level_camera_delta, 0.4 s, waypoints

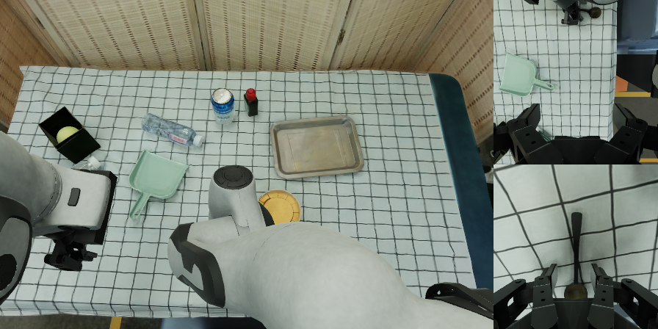R -57 838 97, -9 94 -33, 96 0 -26, 41. L -258 543 119, 1 100 2, -6 2 -100, 85. Camera 858, -1 92 39, 100 1 0

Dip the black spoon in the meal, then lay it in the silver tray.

R500500501500500500496
